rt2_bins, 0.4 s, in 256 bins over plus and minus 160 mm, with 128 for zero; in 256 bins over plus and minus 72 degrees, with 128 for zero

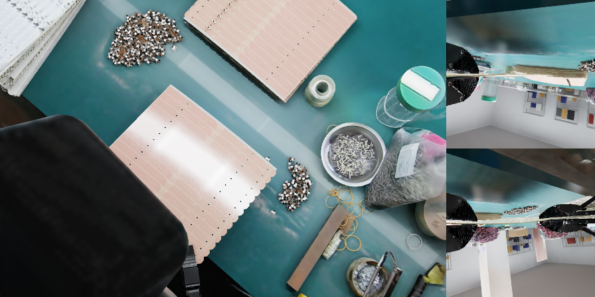R 77 -50 105, 65 76 -9, 17 -3 99, 3. L 79 133 99, 94 -31 -13, 17 10 98, 3. Camera 133 -92 1158, 13 11 -99, 65 -76 0

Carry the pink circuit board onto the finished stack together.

0 144 131 145 128 128 128 255 144 131 145 128 128 128 255
